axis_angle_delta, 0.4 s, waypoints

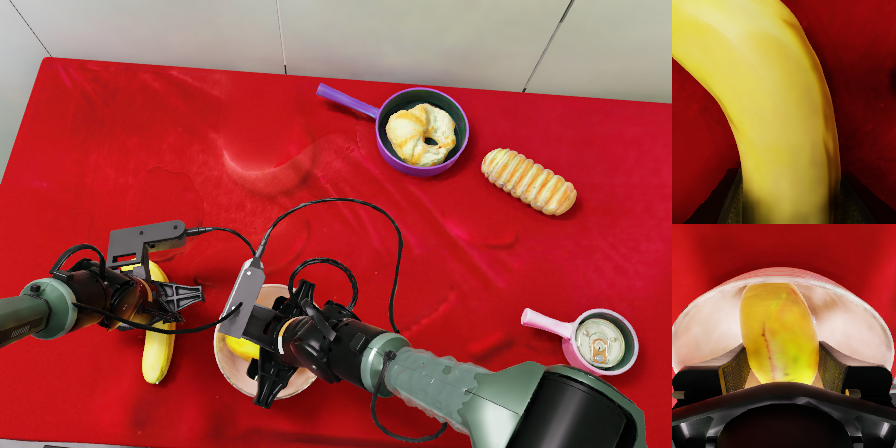R 200 88 56, 10 38 -92, -96 27 1, 58. L 240 253 23, 7 -4 -100, 22 -97 5, 37. Camera 73 -12 863, 35 2 -93, 7 -100 0

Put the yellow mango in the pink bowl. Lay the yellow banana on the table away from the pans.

right position: 0.0 0.0 0.0; rotation: 0.68 -0.73 -0.07 0.1; gripper: 7.7
left position: 0.0 0.0 0.0; rotation: -0.24 -0.88 -0.41 0.1; gripper: 5.8
